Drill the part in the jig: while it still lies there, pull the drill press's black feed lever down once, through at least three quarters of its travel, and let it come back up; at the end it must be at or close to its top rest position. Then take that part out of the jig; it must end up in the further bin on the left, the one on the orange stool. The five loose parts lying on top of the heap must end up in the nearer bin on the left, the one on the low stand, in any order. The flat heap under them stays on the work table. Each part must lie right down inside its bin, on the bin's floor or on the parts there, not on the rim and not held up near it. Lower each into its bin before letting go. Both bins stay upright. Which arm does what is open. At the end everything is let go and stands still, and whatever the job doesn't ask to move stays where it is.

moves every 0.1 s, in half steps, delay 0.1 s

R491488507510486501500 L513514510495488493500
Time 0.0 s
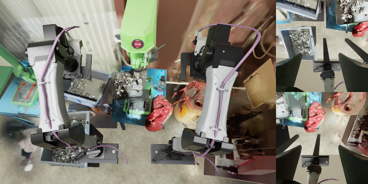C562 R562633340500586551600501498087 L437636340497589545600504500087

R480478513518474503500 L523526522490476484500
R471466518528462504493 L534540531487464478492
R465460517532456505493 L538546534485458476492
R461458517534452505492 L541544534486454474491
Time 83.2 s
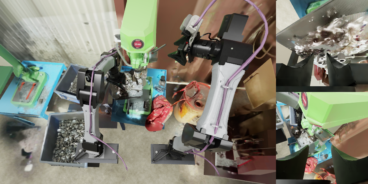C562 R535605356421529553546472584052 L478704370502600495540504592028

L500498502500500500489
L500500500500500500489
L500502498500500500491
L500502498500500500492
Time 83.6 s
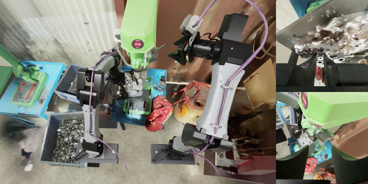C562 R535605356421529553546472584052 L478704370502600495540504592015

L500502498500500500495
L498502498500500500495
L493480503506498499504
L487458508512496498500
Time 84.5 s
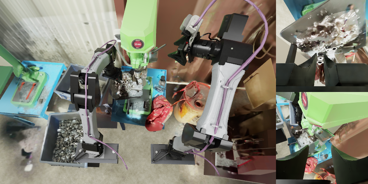C562 R535605356421529553546472584052 L474694373504600505538494592015

L422464452509530509500
L421480446510534512500
L419484444512536514500
L419492448514538516500
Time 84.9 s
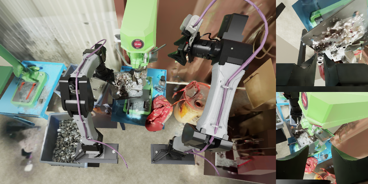C562 R535605356421529553546472584052 L463688367503600508548492588015

L421500448512538516500
L421510448510536516500
L423518448510534514500
L427522449510530514500
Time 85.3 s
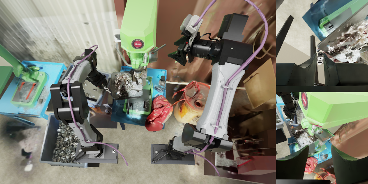C562 R535605356421529553546472584052 L450691358499599514563490577015

L429526447508530513500
L433528448508528511500
L433528450508528511500
L435528450506528511500
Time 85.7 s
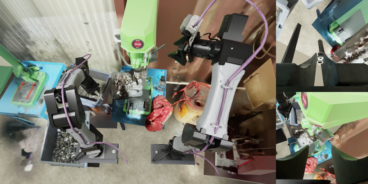C562 R535605356421529553546472584052 L438698351496598518571490569015

L436528450508528511500
L438530451509530509500
L440530451507530507500
L442530453507530507500
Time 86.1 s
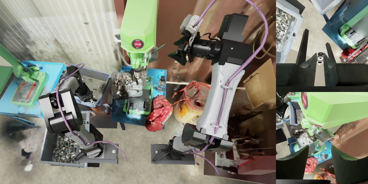C562 R535605356421529553546472584052 L429704345494598521578492563015

L444530453509530507500
L444532453509530507500
L444532453509530507500
L446532454509530509500
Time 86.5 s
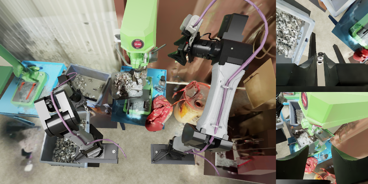C562 R535605356421529553546472584052 L417711337493597525585493553015

L446536452507532507500
L448540452505532507500
L448544452505532505500
L455548449503532505500
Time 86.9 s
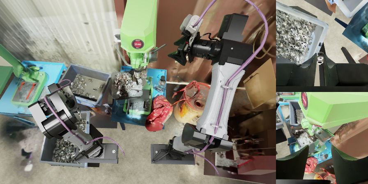C562 R535605356421529553546472584052 L406717331491595530590495543015

L455548449503532505500
L454548453505532505500
L454548455505532505500
L456548453506532503500
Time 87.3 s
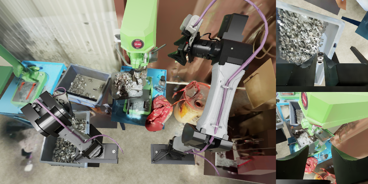C562 R535605356421529553546472584052 L395724323491594533594498533015

L456546455508532503500
L455548461507530505500
L452548469509530507500
L451552475511528508500
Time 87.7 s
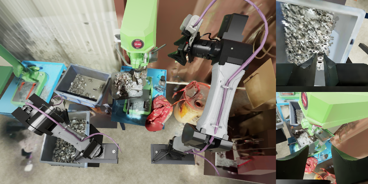C562 R535605356421529553546472584052 L388733315494594534597498523015

L448554480511526508500
L451558487511522508500
L457562490509520507500
L467568493509516507500
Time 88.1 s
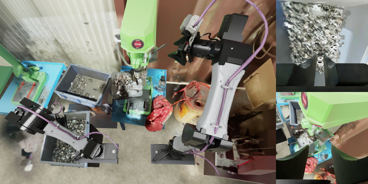C562 R535605356421529553546472584052 L381744310495593537599500514015

L475568494507512505500
L484544500508510503500
L488538502506508501500
L483536506508506503500
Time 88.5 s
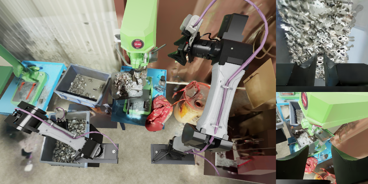C562 R535605356421529553546472584052 L379755308496593538600500509015

L483538506508504503500
L492532501506502501500
L492524503506502501500
L487520504506502503500
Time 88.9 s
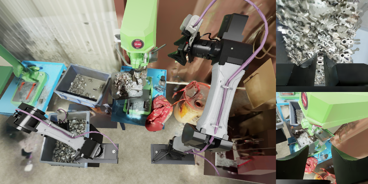C562 R535605356421529553546472584052 L378762308496592538600501508015

L487518504506502503500
L490516503506500501500
L492516503506500501500
L490516503506500503500
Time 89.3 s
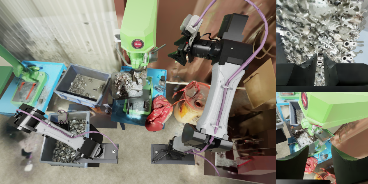C562 R535605356421529553546472584052 L377765308496592538600501508015

L492514503506502501500
L493508503
L492502503506502501500
L493500503506500501500
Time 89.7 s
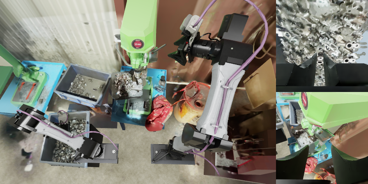C562 R535605356421529553546472584052 L376767308496592538600501508015

L495500503506500501500
L495500503
L495500503
hold
hold
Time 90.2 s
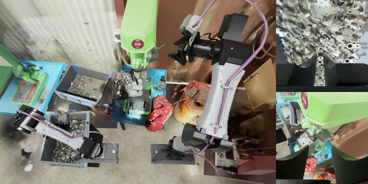C562 R535605356421529553546472584052 L376767308496592540600501508015

hold
hold
hold
hold
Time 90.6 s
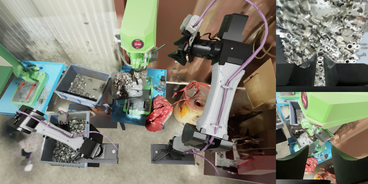C562 R535605356421529553546472584052 L376767308496591541600501508015

hold
L500500498500500500516
L500500500500500500516
L500500500500500500511
hold
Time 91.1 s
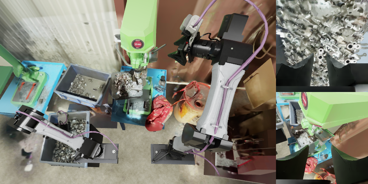C562 R535605356421529553546472584052 L376767308495591541600502508030

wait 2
L502476500
L506452503
L507410507
L504374513
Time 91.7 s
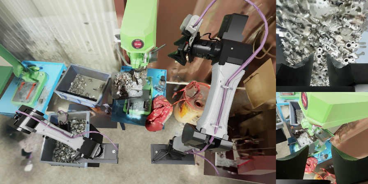C562 R535605356421529553546472584052 L377765308497592540600500508030

L510356526501494504500
L525356534498488502500
L556374547493476493508
L571388553490466488508
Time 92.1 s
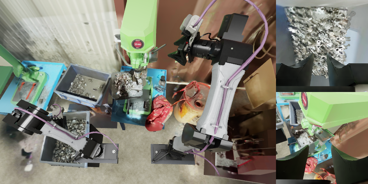C562 R535605356421529553546472584052 L379743312496591541600500509031

L585406557486454484512
L589416557484446482507
L593422558483440481510
L588420559482436483507
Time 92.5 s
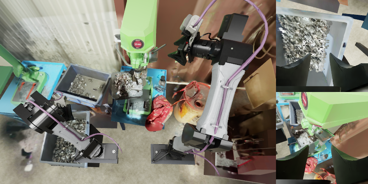C562 R535605356421529553546472584052 L393728323500594535597491523045

L577414570486436488511
L565406578489434490507
L567406580489434490510
L571408581489434490507
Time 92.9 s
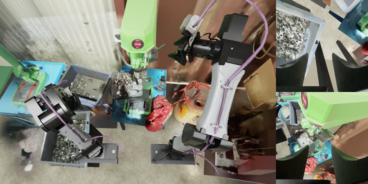C562 R535605356421529553546472584052 L409716333505597524587484547058

L569410579489436492510
L568412577491438493507
L559422569493442495508
L554432562495448495500
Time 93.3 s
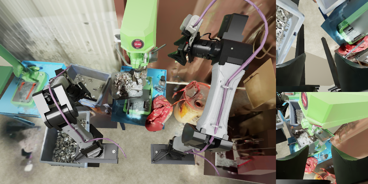C562 R535605356421529553546472584052 L423704345508598518571482568069

L553444554493452495505
L555456550491456495500
L560468549491460495500
L562476545489460494500
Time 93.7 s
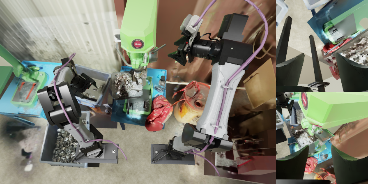C562 R535605356421529553546472584052 L433695355510598517556480580075

L564482544489462494500
L566484544489462494500
L569490542489464494500
L569494542489464494500
